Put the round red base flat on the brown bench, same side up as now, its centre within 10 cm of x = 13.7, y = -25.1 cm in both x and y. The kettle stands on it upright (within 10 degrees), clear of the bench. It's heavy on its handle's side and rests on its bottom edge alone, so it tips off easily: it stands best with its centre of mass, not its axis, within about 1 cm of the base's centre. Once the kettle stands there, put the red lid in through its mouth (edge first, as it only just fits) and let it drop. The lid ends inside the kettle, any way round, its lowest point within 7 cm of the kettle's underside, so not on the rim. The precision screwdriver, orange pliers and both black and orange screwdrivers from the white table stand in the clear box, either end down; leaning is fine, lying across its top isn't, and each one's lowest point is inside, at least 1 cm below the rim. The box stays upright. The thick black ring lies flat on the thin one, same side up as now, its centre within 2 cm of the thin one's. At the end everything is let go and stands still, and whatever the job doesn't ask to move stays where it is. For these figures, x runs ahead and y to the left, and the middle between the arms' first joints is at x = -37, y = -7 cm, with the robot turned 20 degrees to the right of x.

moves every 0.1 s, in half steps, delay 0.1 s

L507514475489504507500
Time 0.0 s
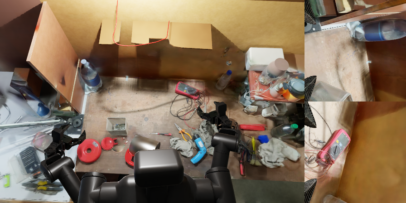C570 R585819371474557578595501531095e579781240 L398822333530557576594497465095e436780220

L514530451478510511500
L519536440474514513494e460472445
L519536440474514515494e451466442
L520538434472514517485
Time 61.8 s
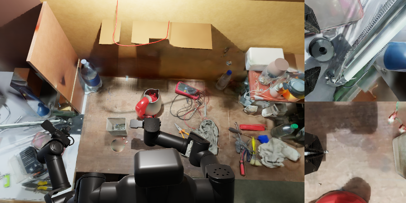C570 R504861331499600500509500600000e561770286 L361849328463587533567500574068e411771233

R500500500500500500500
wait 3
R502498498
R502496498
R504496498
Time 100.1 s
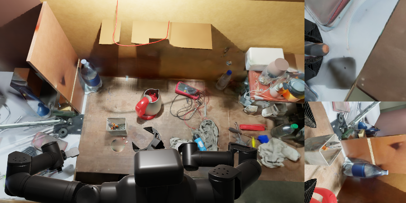C570 R481803318425534557561501579095e613758274 L361861276475596487545499410027e379719255

L500470502
L500440502
L505428507
L510428513506498497490
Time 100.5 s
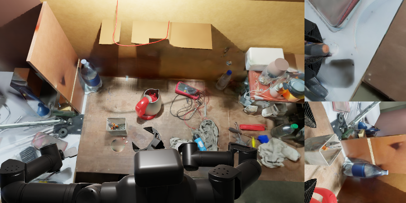C570 R481803318425534557561501579095e613758274 L359853275474595485543498410027e378717246

L511460511506496497490
L505488509504496498490
L501498506
L502498504
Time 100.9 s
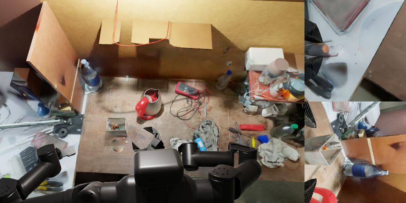C570 R481803318425534557561501579095e613758274 L360846276475596487544499410027e378719231

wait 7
L529472524503500490490
L557444545507500479490
L569432561511498475490
L565432558509498475490
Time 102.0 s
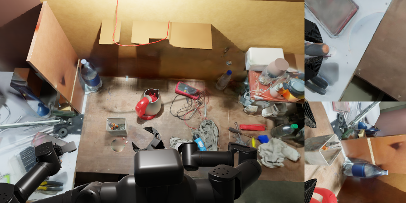C570 R481803318425534557561501579095e613758274 L368839281485598489544497410027e379719227

L569432559509500475490
L567430559511500477490
L570428557511502479490
L568426557511504479490
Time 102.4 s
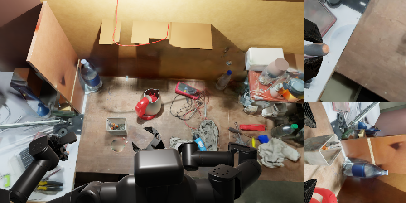C570 R481803318425534557561501579095e613758274 L383825292503600494544494410027e380720222

L570426555511504479490
L570426553510504481490
L571426549510504483490
L571426549510504483490
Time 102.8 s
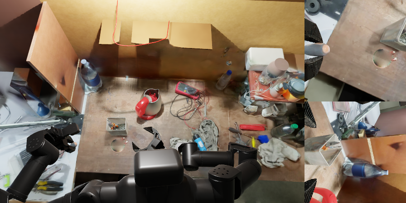C570 R481803318425534557561501579095e613758274 L398810302518598500541493409027e380720223

L573424549512506483490
L571424547512508483490e498508518
L573426545512506483490
L573426547512506483490
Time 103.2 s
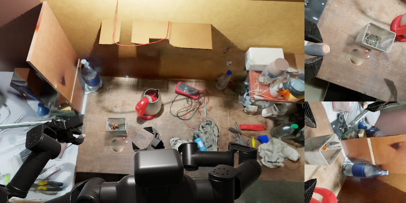C570 R481803318425534557561501579095e613758274 L413795311531595506537494407027e379721227

L571430547512506483490
L567436546512502483490
L562446540512500483490
L554456535512500485490
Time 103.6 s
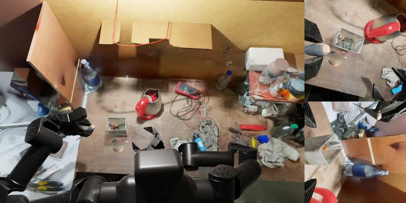C570 R481803318425534557561501579095e613758274 L428782320543589512534496406027e378719233

L552464533510498485490
L552468533508496483490
L550474534510494481490
L550478536511492479490
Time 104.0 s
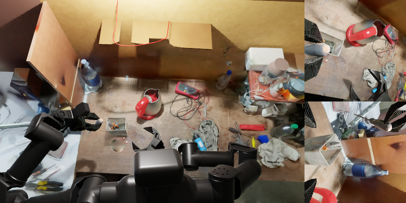C570 R481803318425534557561501579095e613758274 L440774326554582519536499407027e378718236

L554486535511490475490
L552494537511486475490
L548502532509484475490
L541504527509486477490
